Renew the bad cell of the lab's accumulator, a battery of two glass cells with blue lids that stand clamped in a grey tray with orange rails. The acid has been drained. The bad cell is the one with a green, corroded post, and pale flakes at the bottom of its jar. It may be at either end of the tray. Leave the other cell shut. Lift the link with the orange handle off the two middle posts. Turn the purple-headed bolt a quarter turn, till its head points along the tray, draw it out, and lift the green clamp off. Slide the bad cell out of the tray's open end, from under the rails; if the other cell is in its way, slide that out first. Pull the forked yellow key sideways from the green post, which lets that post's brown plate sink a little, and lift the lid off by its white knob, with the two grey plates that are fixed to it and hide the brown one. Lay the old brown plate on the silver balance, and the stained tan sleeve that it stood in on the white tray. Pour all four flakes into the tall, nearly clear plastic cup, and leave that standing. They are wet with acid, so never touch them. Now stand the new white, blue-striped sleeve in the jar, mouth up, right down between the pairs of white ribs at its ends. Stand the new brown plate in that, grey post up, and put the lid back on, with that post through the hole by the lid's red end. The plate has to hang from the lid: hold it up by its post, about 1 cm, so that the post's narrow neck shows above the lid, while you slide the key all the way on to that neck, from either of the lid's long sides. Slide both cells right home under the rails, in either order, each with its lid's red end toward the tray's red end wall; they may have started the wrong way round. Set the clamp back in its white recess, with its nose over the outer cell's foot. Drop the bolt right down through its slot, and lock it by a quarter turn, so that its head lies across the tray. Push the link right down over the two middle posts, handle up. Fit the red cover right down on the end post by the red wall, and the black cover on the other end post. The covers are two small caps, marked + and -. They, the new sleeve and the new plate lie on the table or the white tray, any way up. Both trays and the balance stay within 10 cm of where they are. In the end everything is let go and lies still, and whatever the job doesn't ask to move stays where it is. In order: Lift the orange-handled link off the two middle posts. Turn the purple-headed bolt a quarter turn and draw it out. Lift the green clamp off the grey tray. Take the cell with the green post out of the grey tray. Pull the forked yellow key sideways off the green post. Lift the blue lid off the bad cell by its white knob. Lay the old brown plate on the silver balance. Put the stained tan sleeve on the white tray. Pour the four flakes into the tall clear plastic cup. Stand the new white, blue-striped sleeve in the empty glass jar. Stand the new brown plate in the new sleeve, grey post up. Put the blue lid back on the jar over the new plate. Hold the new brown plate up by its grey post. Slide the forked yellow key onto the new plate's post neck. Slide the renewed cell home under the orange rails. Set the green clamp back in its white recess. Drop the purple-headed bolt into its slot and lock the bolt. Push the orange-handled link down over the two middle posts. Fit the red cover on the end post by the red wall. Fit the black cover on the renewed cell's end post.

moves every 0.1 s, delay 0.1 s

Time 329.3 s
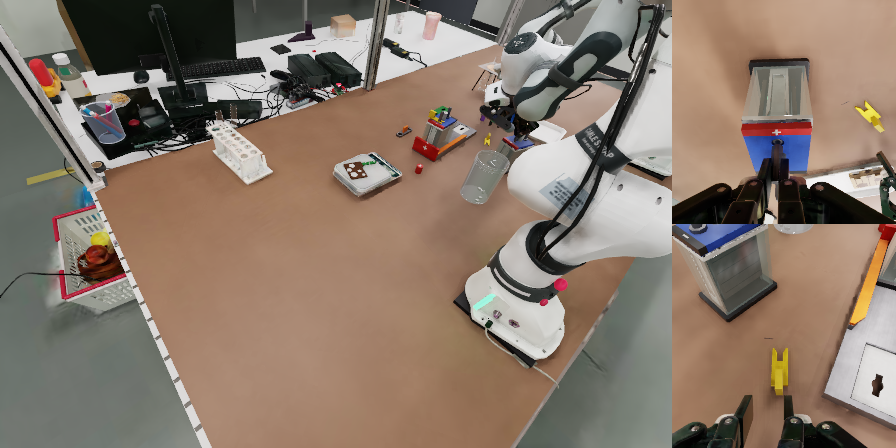C549 R677658523477575439407502538030e763522518 L669635473552582523458501591011e628507368

R493503500
R494503500
R496502500
R498500501
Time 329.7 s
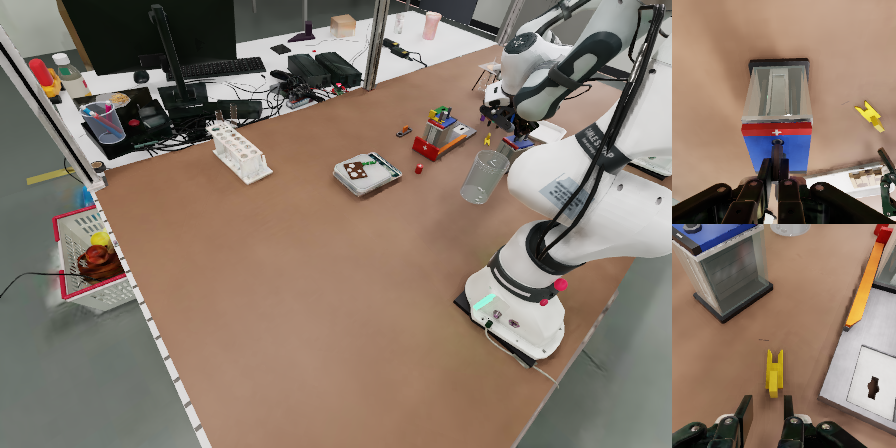C549 R675659523475574438407501538030e762523518 L669635473552582523458501591011e628507368

hold
R499498500
hold
hold
hold
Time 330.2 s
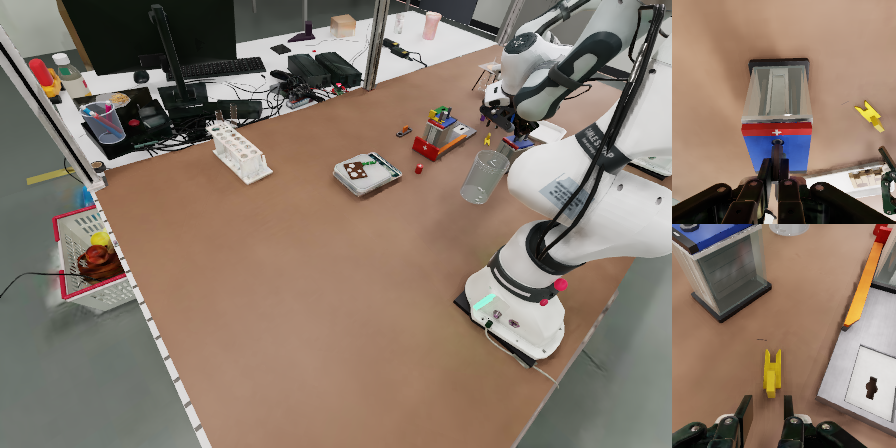C549 R675659523475574438407500538030e762523519 L669635474552582523458501591011e628507368

hold
hold
hold
hold
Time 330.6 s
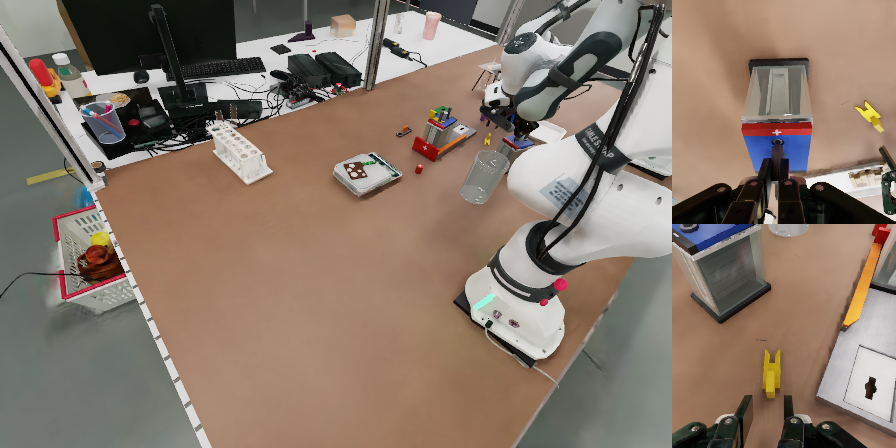C549 R675659523475574438408500538030e762523519 L669635474552582523458501591010e628507368

hold
R498503498
R496506496
R494510492
R494514491
R495513493
R495513494
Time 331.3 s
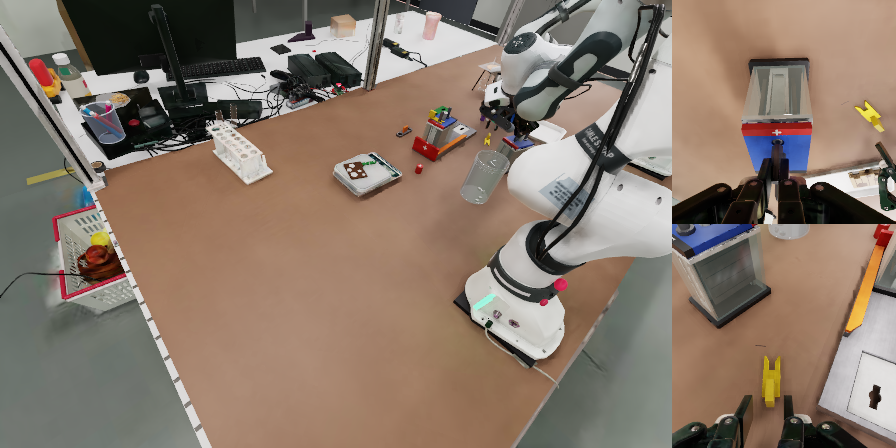C549 R674661520475573437407501538030e760525519 L669635474552582523458501591010e628507368

R496512495
R496511495
R496511495
R497511495
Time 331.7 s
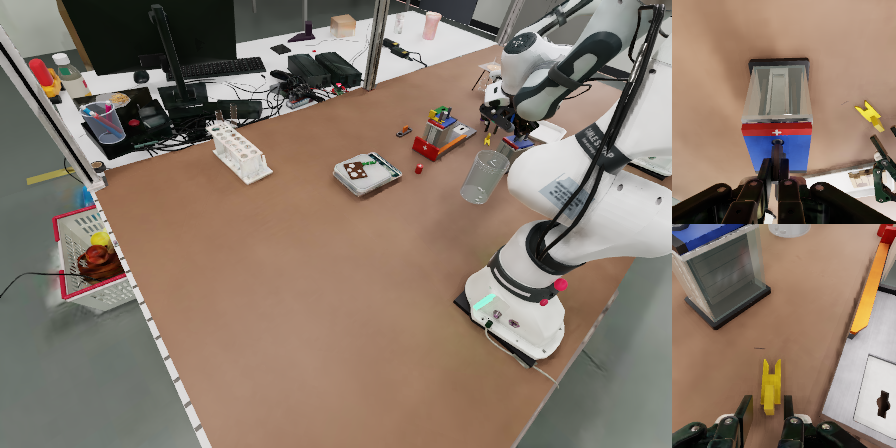C549 R673663518475573436407501538030e759526519 L669635474552582523458501591010e628507368

R497509497
R498509497
R498508497
R499507498
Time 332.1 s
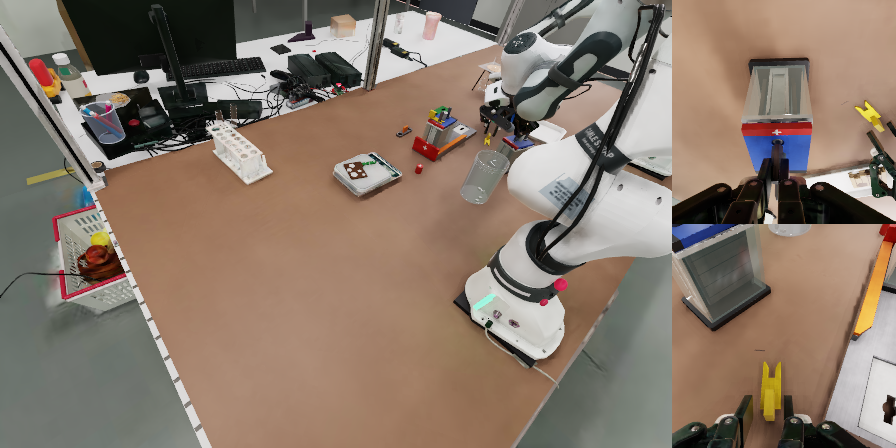C549 R673664517475573436408501538030e758527519 L669635474552582523458501591010e628507368

R499506499
R499505500
R499505500
R499505500
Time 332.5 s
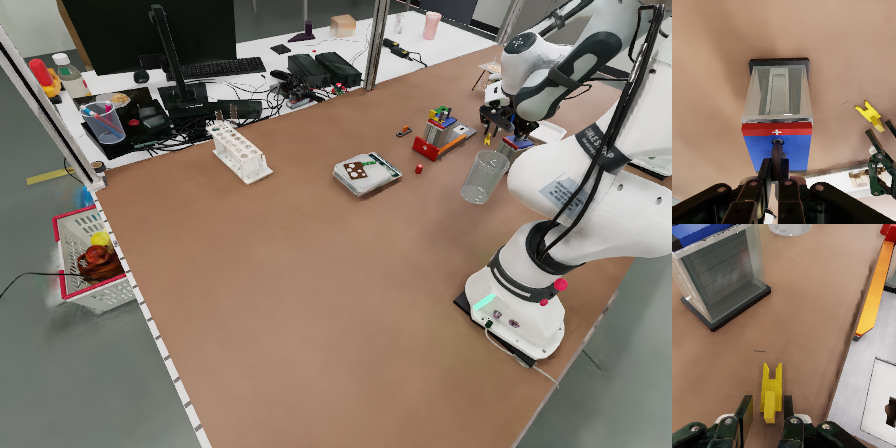C549 R673665516475573437408501538030e758527518 L669635474552582523458501591010e628507368

R499504500
R500503500
hold
hold
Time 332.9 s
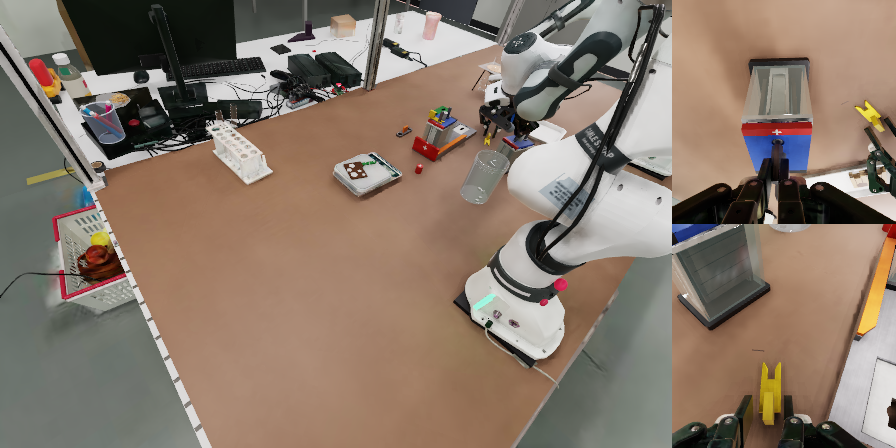C549 R672666516475574437407501538030e758527518 L669635474552582523458501591010e628507368

R500500502
R500500502
hold
hold
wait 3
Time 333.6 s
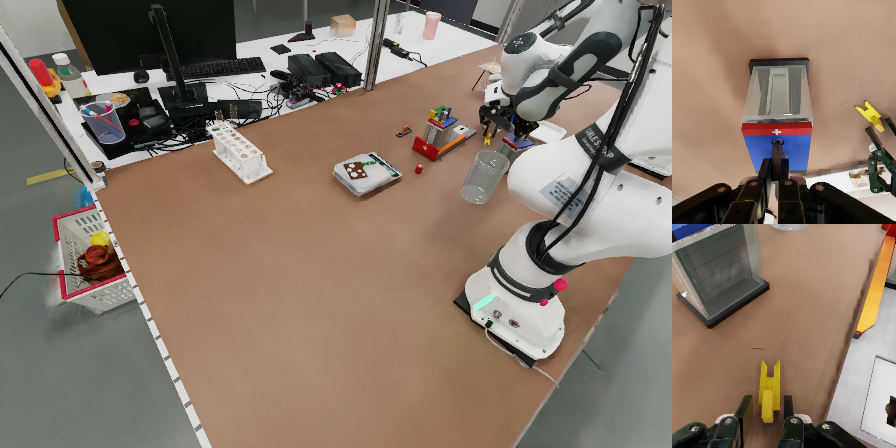C549 R672666516475574438408500538030e758527518 L669635473552582523458501591010e628507368

hold
R502500499500500499470
R503500499500500499470
R505491499500500499473
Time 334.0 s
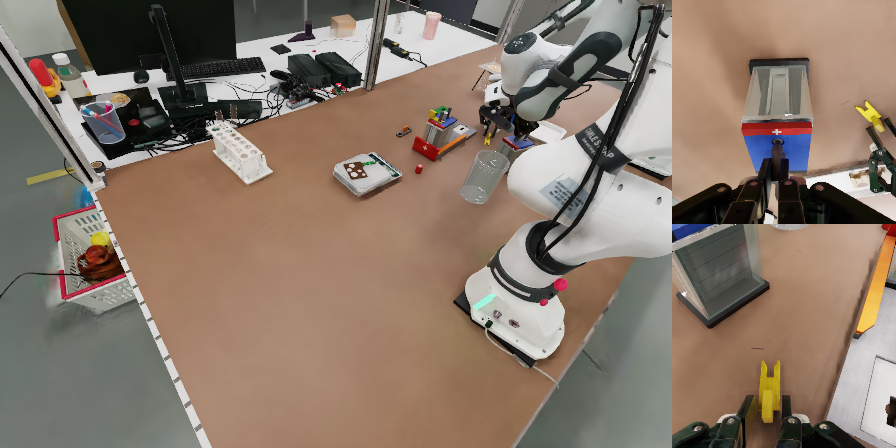C549 R672666516475574438407500538017e758527517 L669635473552582523458501591010e628507368

R507483499500500499482
R504471497501497499491
R502459495501495499491
R498454488502488498491
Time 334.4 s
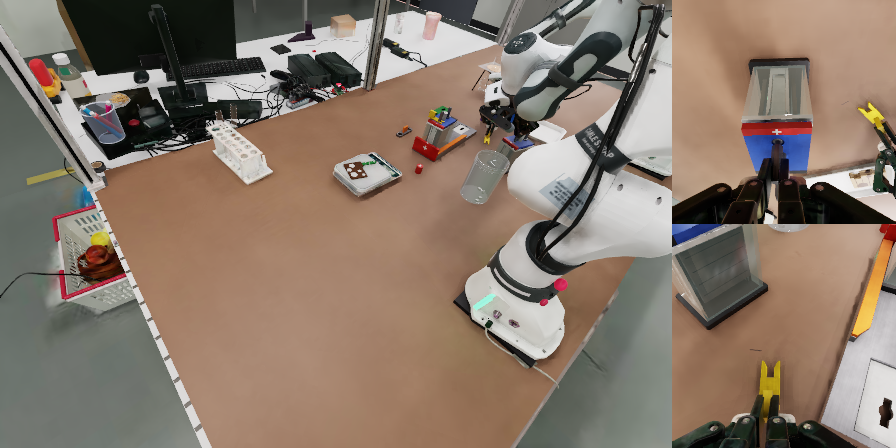C549 R671664517475575439407499537008e759526517 L669635473552582523458501591010e628507368

R494453483502483497491
R490457479503479497491
R489462477503476496491
R491466476502474495491
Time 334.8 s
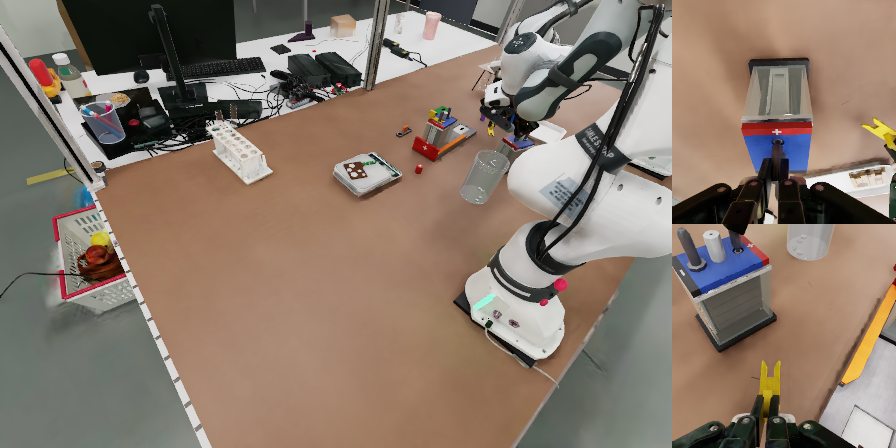C549 R666650510486576437402496517008e761523514 L669635474552582523458501591010e628507368

R492469477502473495491
R490472480501473495491
R488475481500473495491
R487477481499473495491
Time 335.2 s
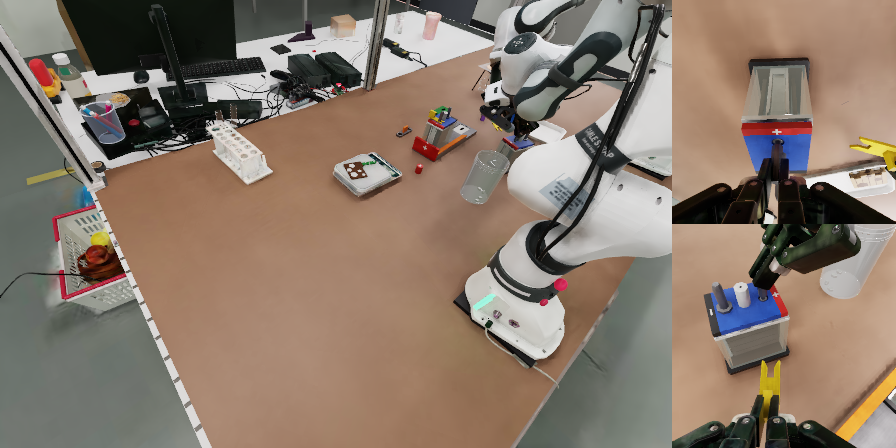C549 R663640503502577436400496492008e759525513 L669635474552582523458501591010e628507368

R487478482498473496491
R491487482498477496491
R495495484498481497491
R499501492499487497491
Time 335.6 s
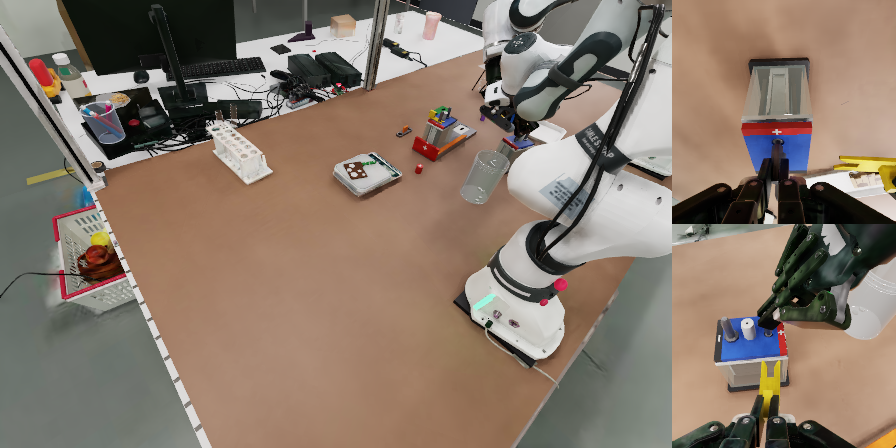C549 R659633493520574436406497467008e753532512 L669635474552582523458501591010e628507368

R503505495500491497491
R506505498500494497491
R508504499501496498491
R509503499501497498491
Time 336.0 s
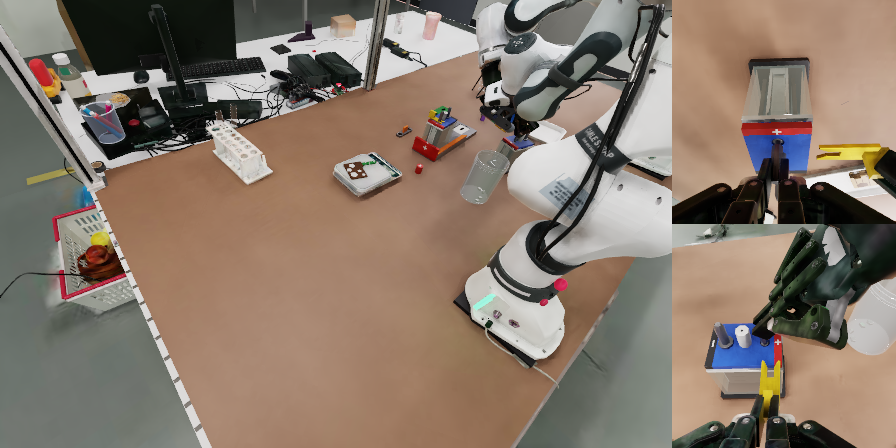C549 R658635490524573436408497462008e750536512 L669635474552582523458501591010e628507368

R509502499501497498491
R510502499501498498491
R511503498502498498491
R511504499
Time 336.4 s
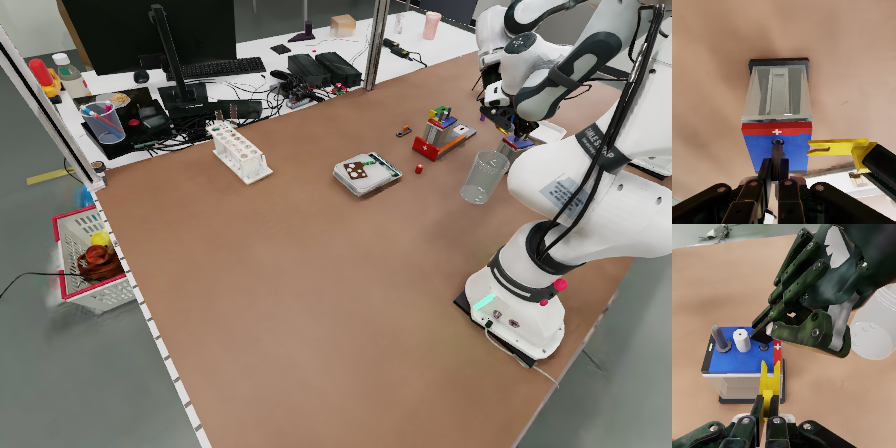C549 R659636488525573436408497461008e749536511 L669635474552582523458501591010e628507368

R510503501
R509502503
R508501505
R507501506
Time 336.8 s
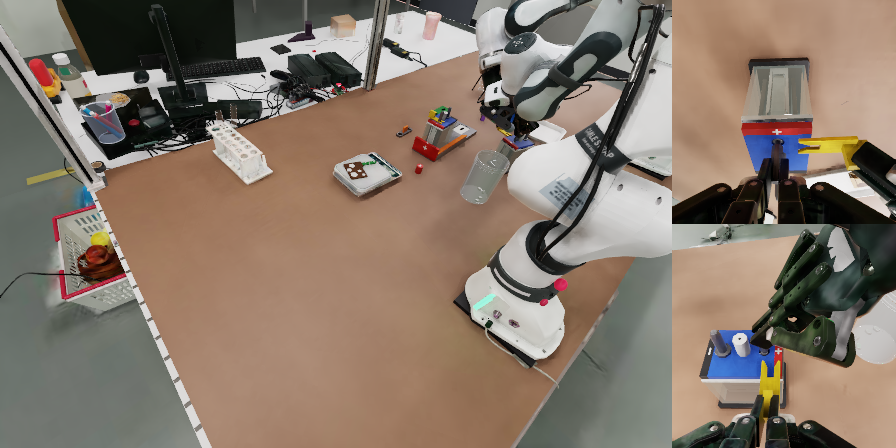C549 R660636486526573436408498460008e749536511 L669635474552582523458501591010e628507368

R507501506
R507501506
R507501506
R507501506
R507500505
R505498503
R504497502
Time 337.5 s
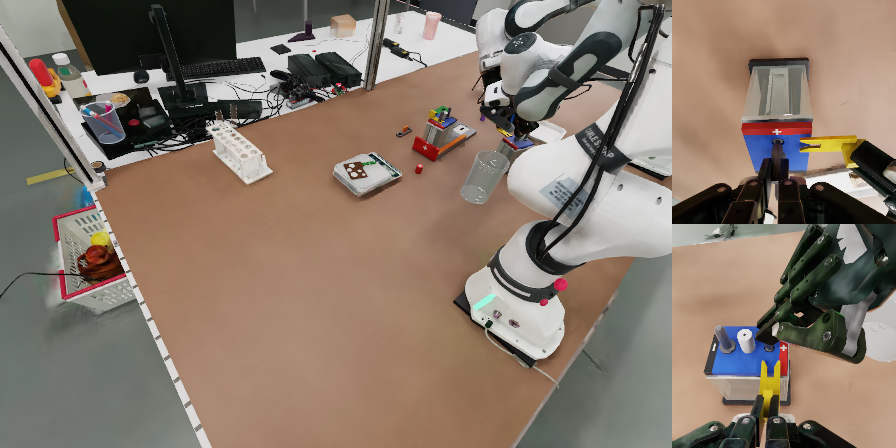C549 R661638487527574438409499459008e749536511 L669635474552582523458501591010e628507368

R503496502
R503495502
R503495502
R503495501
R503495501
R503495501
R503495502
R503495502
R502495502
R502496501
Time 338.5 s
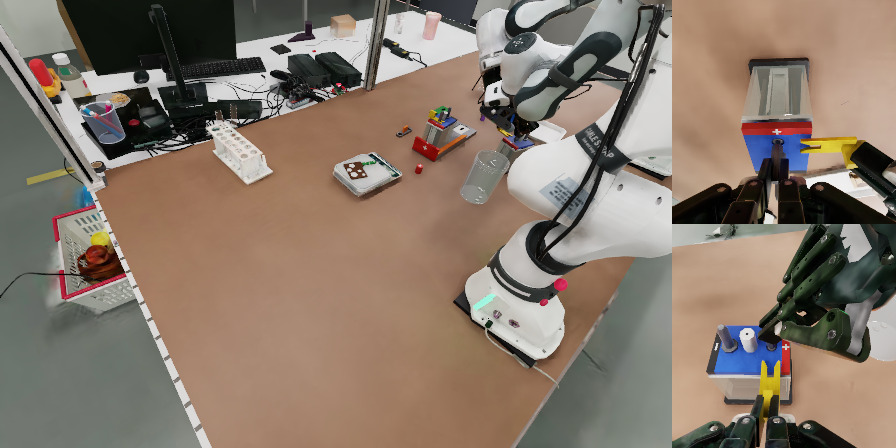C549 R661637488527574438409499459008e750536511 L669635474552582523458501591010e628507368

R501498500
hold
hold
hold
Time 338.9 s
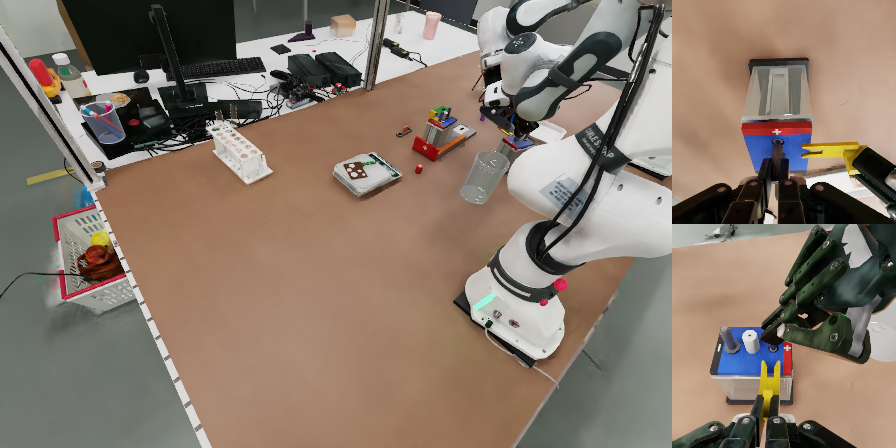C549 R662637488527574438409499459008e750535511 L669635474552582523458501591010e628507368

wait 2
R501502498
R502504497502500501491
R503505495
R504504493503500501491
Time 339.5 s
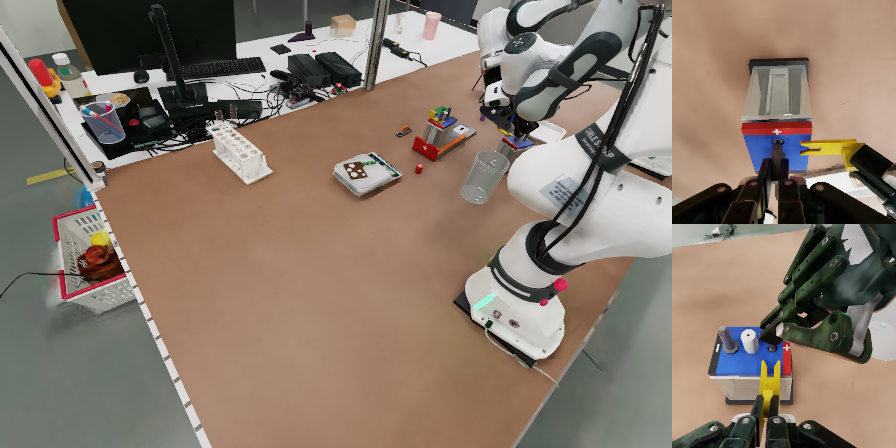C549 R662638488527574438409499460008e750535511 L669635474552582523458501591010e628507368

R504503494
R504501492
R505500492
R504500493
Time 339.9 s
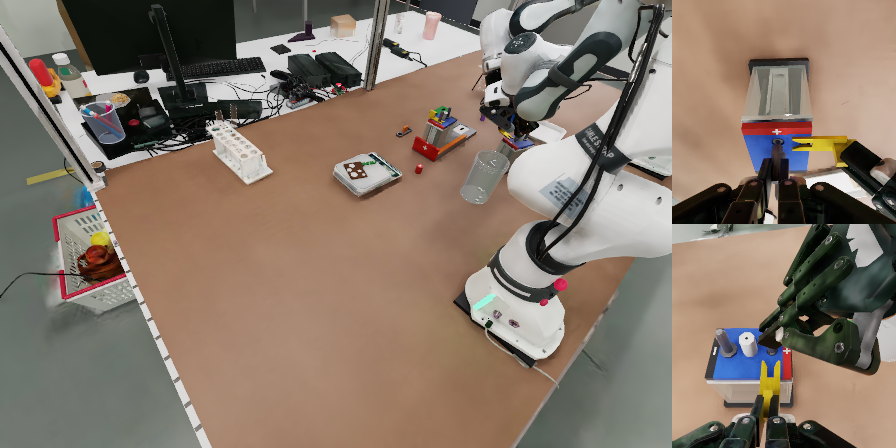C549 R663638485526575439408499460008e751533510 L669635474552582523458501591010e628507368

R504500493
R504500492
R503500493
R503500493
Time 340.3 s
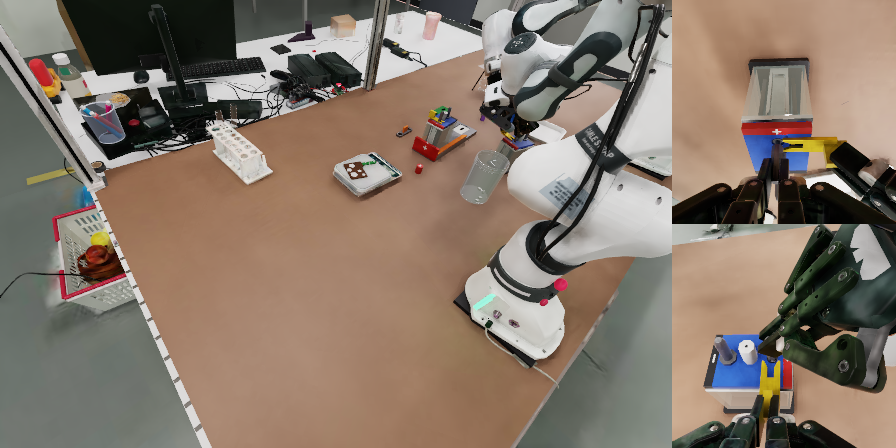C549 R664638484526575440409499460008e752532510 L669635474552582523458501591010e628507368

R503500492
R503500492
R503500491
R503500491
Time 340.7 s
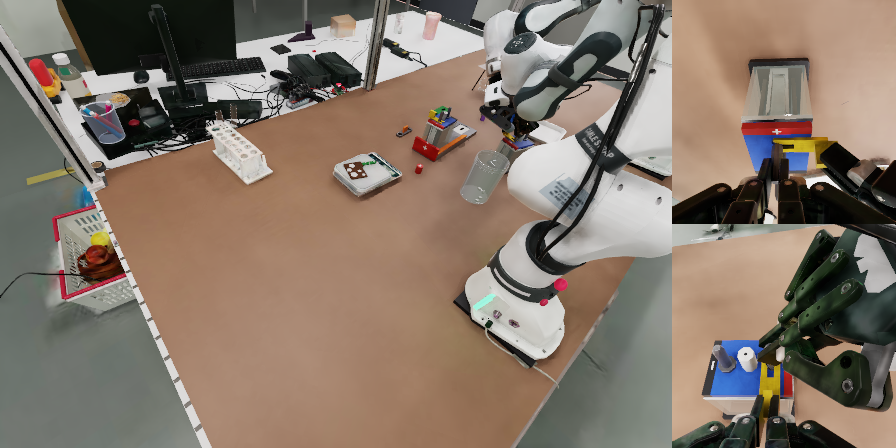C549 R664638482526575440409499459008e753531509 L669635474552582523458501591010e628507368

R503500491
R504500492
R503500492
R502500494
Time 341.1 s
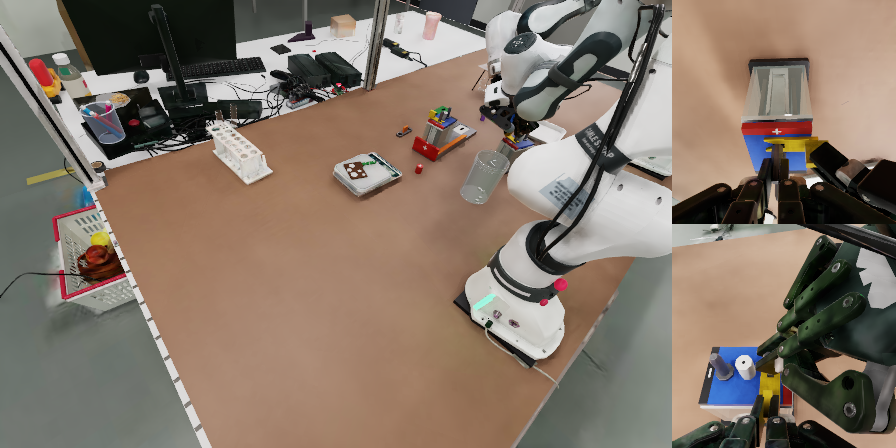C549 R665638480526576440409499459008e753531508 L669635474552582523458501591010e628507368

R501500496
R501500497
R500500498
R500500498
R500500498
R500500498
R500500498
R500500498
R500500498
R500500498
R500500498
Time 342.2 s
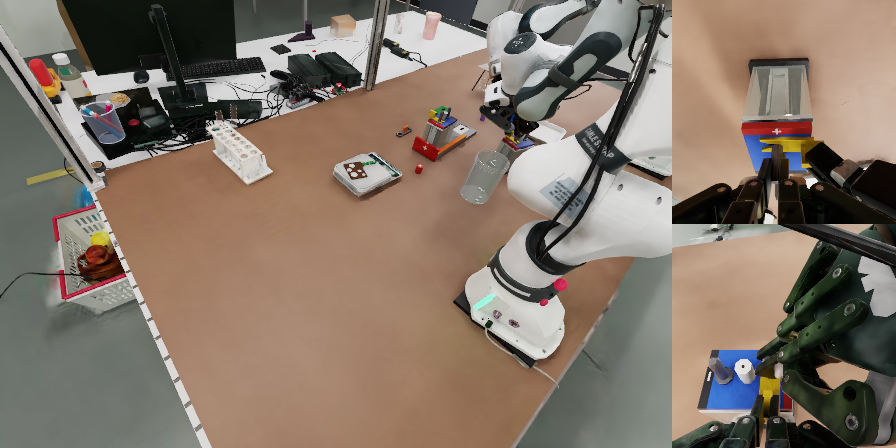C549 R665638479526576441409500459008e754530508 L669635474552582523458501591010e628507368

R500500498
R500500498
hold
hold
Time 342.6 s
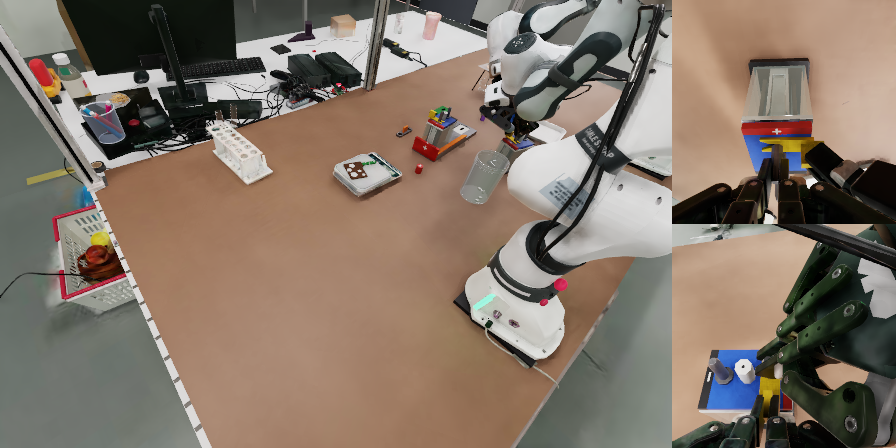C549 R665638479526576441409500459008e754530507 L669635473552582523458501591010e628507368

hold
hold
hold
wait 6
L499499500500500500514
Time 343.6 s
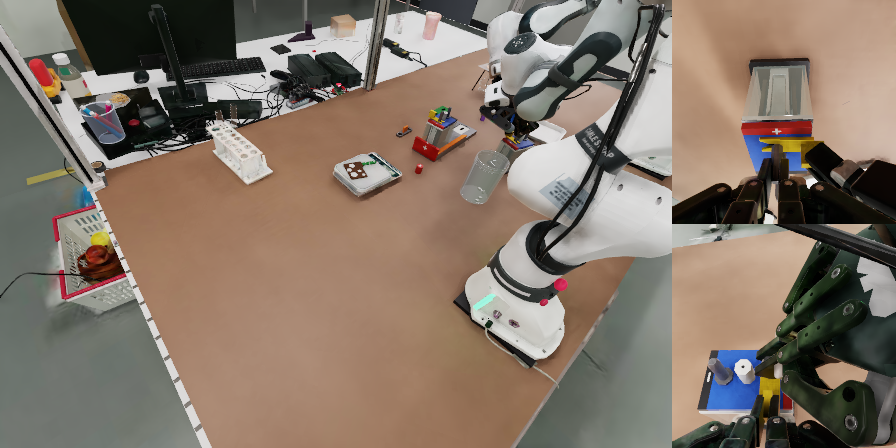C549 R665638479526576440408500460008e754530507 L669635473552582523458501591010e628507368

L499499500500500500505
L499499500500500500505
hold
L499501498
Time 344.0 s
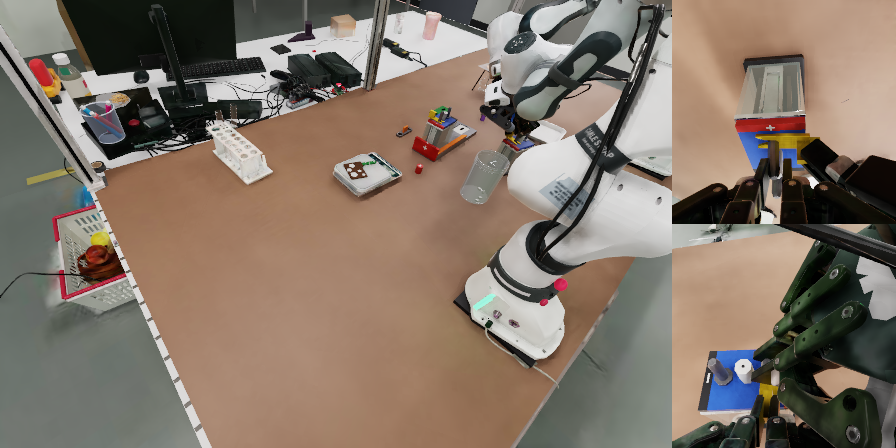C549 R665638478526576440408500460008e754530507 L669635474552582523459501591015e628507368

L499501498
L499501498
L499501498
L499501498
L499501498
L499501498
R500499501500499501517 L494494496
R500499501500499501517 L490487494
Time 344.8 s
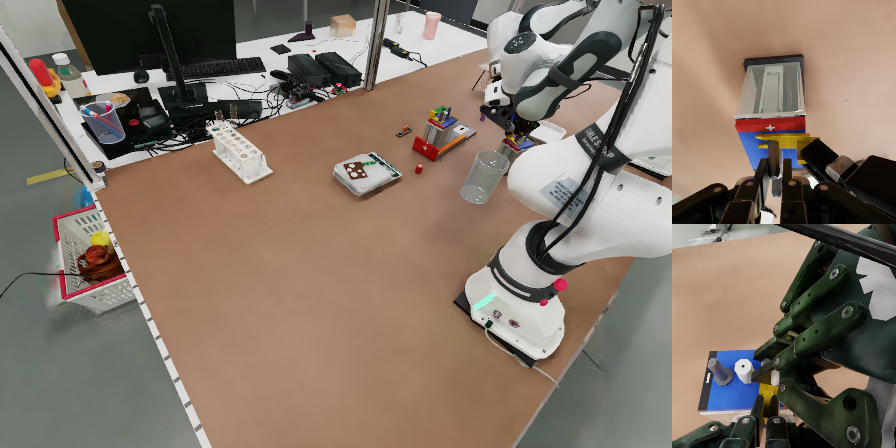C549 R665638478526576440408500460008e754530507 L669635474552582523459501591015e627507367

R499492505500500501517 L481477492500501501500
R497485509501500500509 L474469489500502502500
R495474514 L464464488501504504500
R494465519503501500500 L458463486501507506500
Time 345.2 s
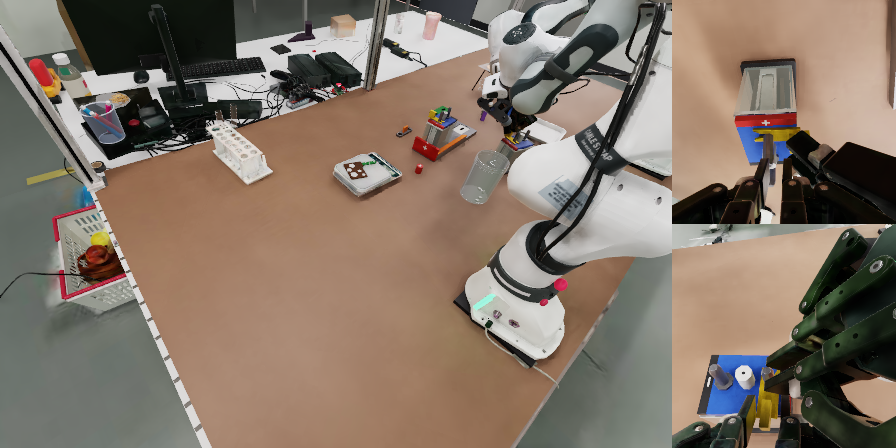C549 R665635478526575440409498459025e755529507 L662627475550583525460496592015e623505363

R495461521506502500500 L457468486500510507500
R497460521509503499500 L458473487499511507500
R499463519511504499500 L461478490499511508500
R500463516514504499540 L461481492499511509500
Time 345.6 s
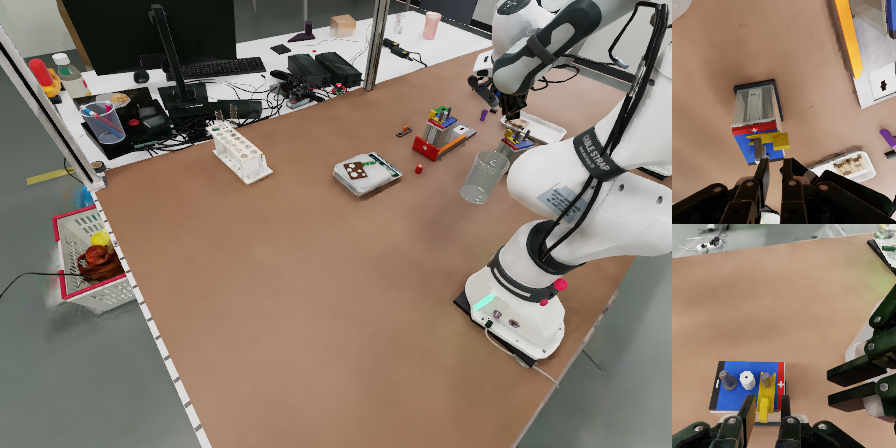C549 R663623480523577441408497460026e758525507 L648617474546586523471490595015e615502356

R502464514516505499540 L462482495499511509500
R502464513517505500540 L462481498499512509500
R503467512516505500540 L461480500499513510500
R503471512515506500540 L459480500500514510500
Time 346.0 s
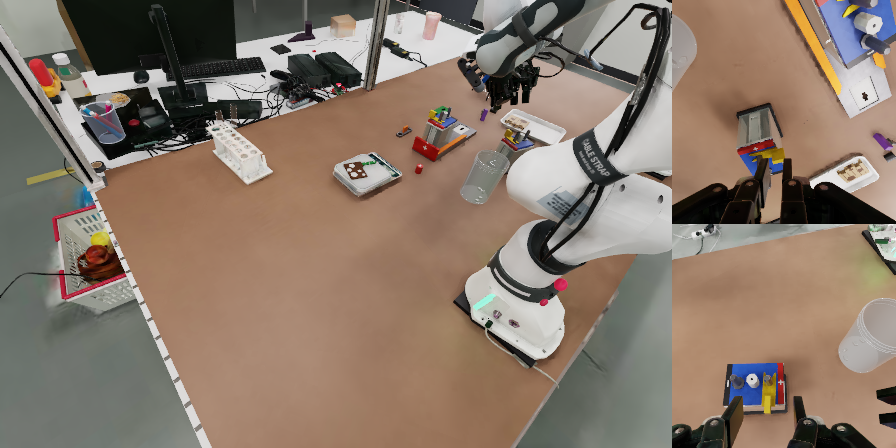C549 R662612481520583448407499463051e763521506 L637612474541589520481486597015e611501353

R503476513514506500533 L459480501500514510500
R503487514514516494524 L458481501499514510500
R503496514513525488515 L458480501499515510500
R503502514513532484506 L458481501499515510500
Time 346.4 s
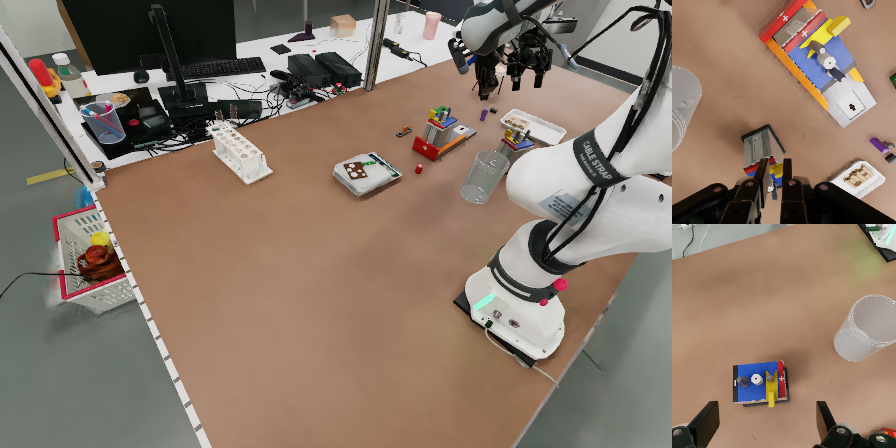C549 R662603481517588455403506475089e767517504 L623604475534592517497483598015e608501351

R503506514513536482500 L458481502499515511500
R502506513513538481500 L457481502498515511500
R502505512512536481500 L460483502498514510500
R501505511513541479500 L460484503497513510500
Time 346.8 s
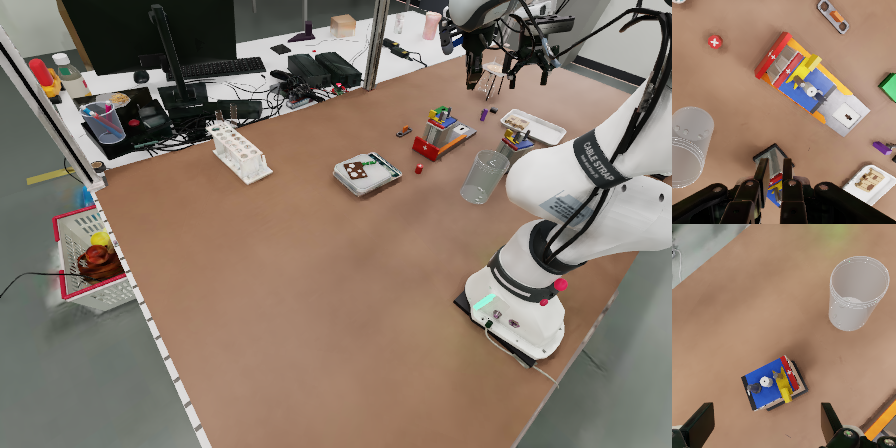C549 R663603482517588456404524511089e767517503 L611597476529595515513481597015e607501351

R500505510514547477500 L460486504497513510500
R498505509514552475500 L471493504496509508500
R497505508514554474500 L483499503496506506500
R507505498515542483500 L492504502496503505500
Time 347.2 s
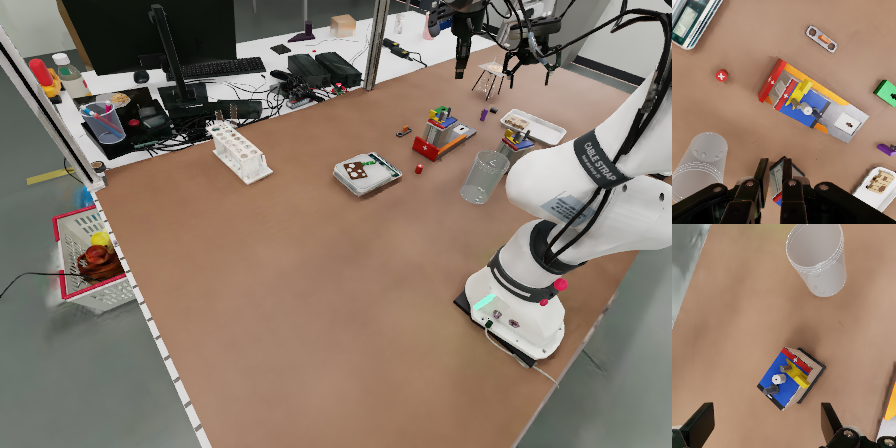C549 R664603482517589457428541556089e768516501 L602592477525596514522480596015e607501352

R517505489516528491500 L496506501496502504500
R526513481519519498500 L497506500496502504500
R533519481522514503500 L497505500496502504500
R531517489520511505500 L497504500496502503500
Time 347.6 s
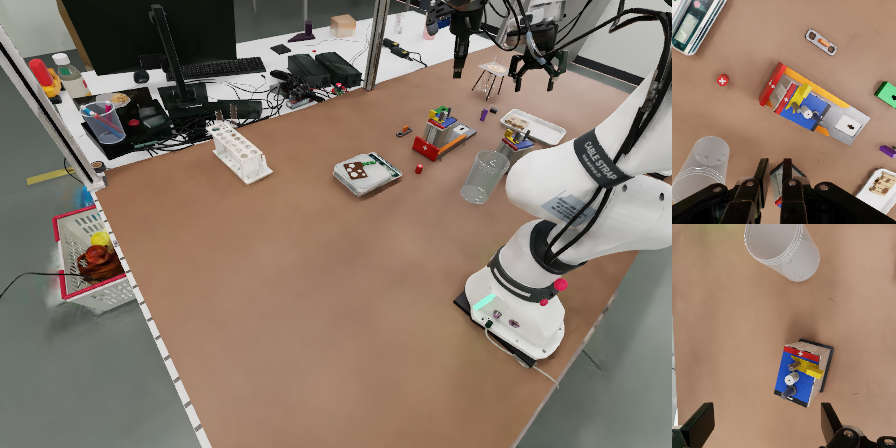C549 R667605476516592464446538575089e771514499 L601593477524596513523481595015e607501353

R525526498519510506500 L498504500496501503500
R518536507519511507500 L498504500496501503500
R512541512519510507500 L498504499496501503500
R508547512517509507500 L498504499496501503500
